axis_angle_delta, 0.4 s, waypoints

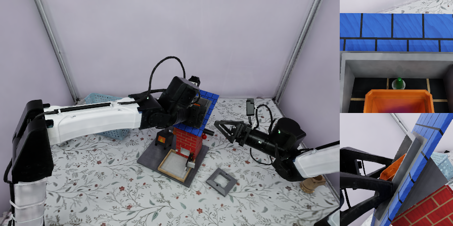R 300 -144 226, 52 85 7, 70 -38 -61, 93. L 349 -46 249, 76 -41 -51, -48 -87 -1, 80. Camera -184 17 678, 77 1 -64, 1 -100 -1

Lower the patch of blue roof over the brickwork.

right position: 0.0 0.0 0.0; rotation: 0.42 0.83 -0.37 0.1; gripper: 9.4
left position: 0.1 -0.3 -3.3; rotation: -0.87 -0.49 0.08 1.3; gripper: 7.9
